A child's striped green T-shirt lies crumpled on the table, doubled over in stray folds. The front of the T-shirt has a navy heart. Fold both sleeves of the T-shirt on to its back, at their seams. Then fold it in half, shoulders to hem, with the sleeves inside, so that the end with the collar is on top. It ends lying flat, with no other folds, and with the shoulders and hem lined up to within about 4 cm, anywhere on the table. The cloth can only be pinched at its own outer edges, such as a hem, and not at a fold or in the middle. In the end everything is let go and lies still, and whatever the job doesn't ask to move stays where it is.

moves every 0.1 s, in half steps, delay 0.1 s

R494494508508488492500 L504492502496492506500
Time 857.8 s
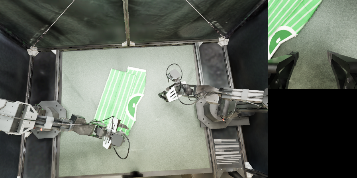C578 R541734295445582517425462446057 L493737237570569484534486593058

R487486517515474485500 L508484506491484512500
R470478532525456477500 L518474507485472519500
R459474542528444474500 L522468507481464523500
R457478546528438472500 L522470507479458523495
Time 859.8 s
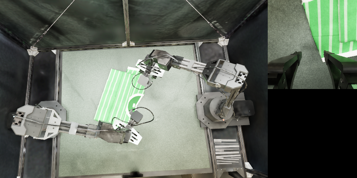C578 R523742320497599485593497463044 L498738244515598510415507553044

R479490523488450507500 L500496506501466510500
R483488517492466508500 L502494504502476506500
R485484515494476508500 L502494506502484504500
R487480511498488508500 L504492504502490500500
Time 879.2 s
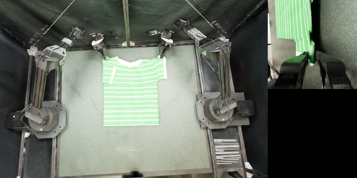C578 R542742349470561427501423436012 L462740347538562431497575566011

L502494502
R498496502 L502494502
L502494502
R500496500 L500496502
L500496500
L500496502
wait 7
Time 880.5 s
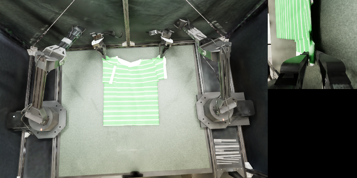C578 R542741349470561427502424435012 L462739347538562431498575566011

hold
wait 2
R501482486506500500490 L501480484506500498490
R502462470514500501490 L502460468514500499490
R503432450528500504490 L503432446528500502490
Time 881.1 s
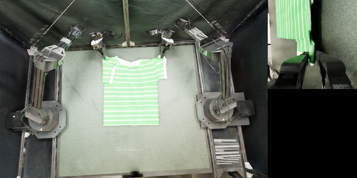C578 R543738348469564429502426433012 L461736346539564434498572569011

R502412432536500504490 L504416426534500502490
R499404420540498502490 L507406414538502502490
R501406418538498500490 L505408410538502502490
R503408420538498500490 L503412412538502504490
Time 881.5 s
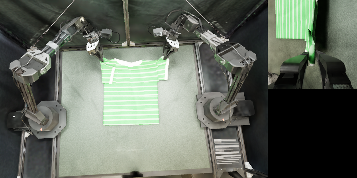C578 R544722338467576445504442418012 L461720335540576449497556583011

R505412422538500500490 L503414414538500504490
R505412422538500500490 L503416414538500504490
R505414424538500500490 L503418416538500506490
R503414424534500500490 L503416422536502506490
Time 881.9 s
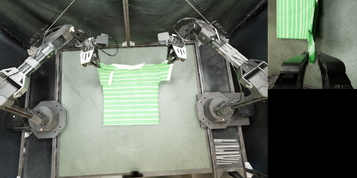C578 R545703325465587466505465406012 L461700320540587471496533594011

R502412430530500500490 L505416424532502506490
R500410434522500499490 L504416430522500503490
R500406438516502499490 L504412434516500503490
R495396444510500503490 L505406442508500500490
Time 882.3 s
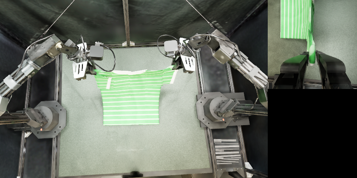C578 R546682310463591484505485401012 L461679305541591489496514599011

R493392449504500504490 L509402446504500498490
R493390451500502504490 L511400451500500496490
R491390451498502504490 L513398451500500496490
R491388451498502506490 L515398451498500498490
